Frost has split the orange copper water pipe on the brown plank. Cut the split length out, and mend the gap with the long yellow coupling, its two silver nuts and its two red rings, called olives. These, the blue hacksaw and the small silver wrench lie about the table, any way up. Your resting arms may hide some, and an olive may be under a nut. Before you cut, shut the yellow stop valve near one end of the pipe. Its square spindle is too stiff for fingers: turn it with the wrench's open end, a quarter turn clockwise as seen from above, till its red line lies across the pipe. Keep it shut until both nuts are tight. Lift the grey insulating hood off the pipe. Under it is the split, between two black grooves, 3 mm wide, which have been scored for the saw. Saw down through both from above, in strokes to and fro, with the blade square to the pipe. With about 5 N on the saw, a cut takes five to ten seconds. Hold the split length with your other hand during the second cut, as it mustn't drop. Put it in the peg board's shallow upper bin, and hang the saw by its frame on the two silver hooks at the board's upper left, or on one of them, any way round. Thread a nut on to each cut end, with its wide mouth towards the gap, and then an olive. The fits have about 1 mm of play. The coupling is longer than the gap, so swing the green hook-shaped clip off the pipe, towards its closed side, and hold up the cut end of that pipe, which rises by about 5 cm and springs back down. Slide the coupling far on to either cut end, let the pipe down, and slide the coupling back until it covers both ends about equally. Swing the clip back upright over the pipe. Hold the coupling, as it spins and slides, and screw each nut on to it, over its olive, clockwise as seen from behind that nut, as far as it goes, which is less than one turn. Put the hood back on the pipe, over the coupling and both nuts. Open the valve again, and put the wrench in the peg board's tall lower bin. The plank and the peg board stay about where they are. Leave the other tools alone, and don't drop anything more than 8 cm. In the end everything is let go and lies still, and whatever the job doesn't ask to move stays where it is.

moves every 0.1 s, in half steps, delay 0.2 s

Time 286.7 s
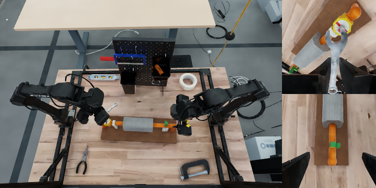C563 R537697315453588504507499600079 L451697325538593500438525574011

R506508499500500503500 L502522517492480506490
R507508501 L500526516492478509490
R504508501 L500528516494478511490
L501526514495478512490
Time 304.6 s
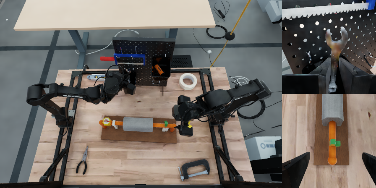C563 R538700315451587504507499600079 L479700384551529581585502447011

L506526508464500522490
L504520508465500520490
L502514504480500512490
L500506503493500505490
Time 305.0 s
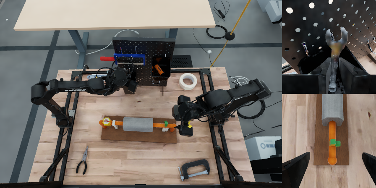C563 R538700315451587504507499600079 L480705385544555571585501447011

L502502501500500500514
L502500501500500500513
L500502500500500500511
hold
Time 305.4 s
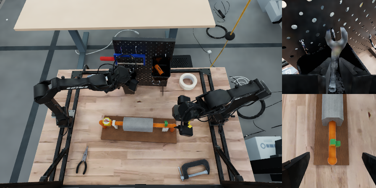C563 R538700315451587504507499600079 L480706385542561567585500447017

hold
hold
hold
L494468469
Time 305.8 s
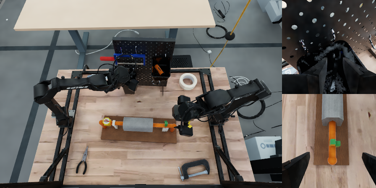C563 R538700315451587504507499600079 L480706386542561567585500447023

L487436440
L490448455
L495482488
L497502503
hold
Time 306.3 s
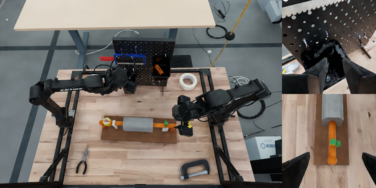C563 R538700315451587504507499600079 L478698378542561567585500447023

hold
hold
hold
hold
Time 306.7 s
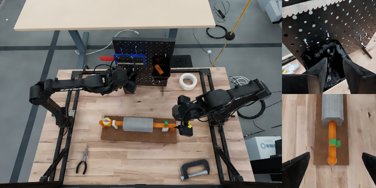C563 R538700315451587504507499600079 L478698378542561567585500447023

hold
hold
hold
hold
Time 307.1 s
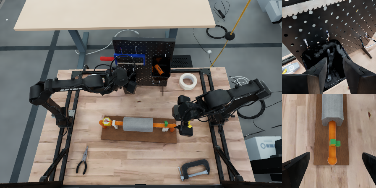C563 R538700315451587504507499600079 L478698378542561567585500447023

hold
hold
hold
hold
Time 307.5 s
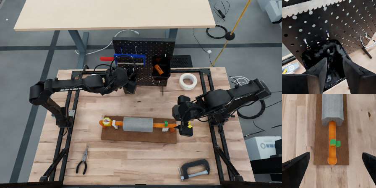C563 R538700315451587504507499600079 L478698378542561567585500447023

done
